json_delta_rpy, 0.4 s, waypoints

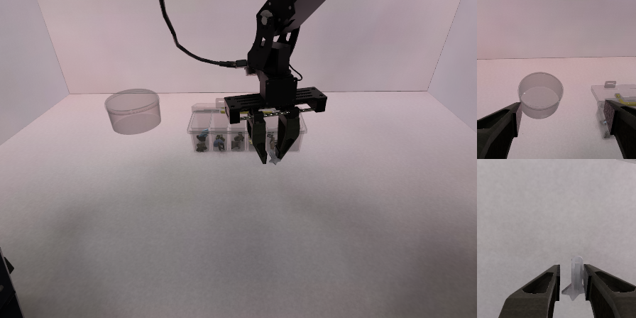R 284 -41 70, -1 -2 -100, 23 -97 2, 18. L 270 268 335, 90 -12 -42, -9 -99 10, 69. Camera -101 11 337, 81 1 -59, 1 -100 -1

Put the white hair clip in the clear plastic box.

{"right": {"position": {"x": 73.3, "y": -27.9, "z": 14.6}, "rotation": {"roll": 0.9, "pitch": -0.7, "yaw": -7.9}, "grip": 0.15}, "left": {"position": {"x": 0.1, "y": 0.1, "z": 0.0}, "rotation": {"roll": 0.1, "pitch": 0.0, "yaw": 0.0}}}
